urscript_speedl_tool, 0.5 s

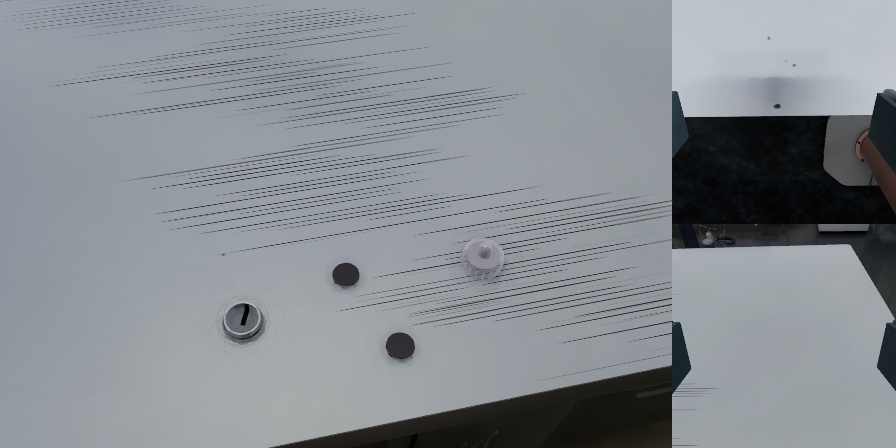R 414 212 242, -20 37 91, 98 2 21, 78. L -407 194 169, -1 100 2, 98 1 19, 78. Camera 433, 0 82 57, 100 0 0

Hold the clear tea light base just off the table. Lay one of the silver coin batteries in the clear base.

speedl(in_tool([-0.019, -0.064, 0.023, 0.00, -0.14, 0.00]), a=5) # right
rq_move(90) # right
speedl(in_tool([-0.007, 0.068, 0.031, -0.15, 0.14, 0.17]), a=5) # left
rq_move(72) # left
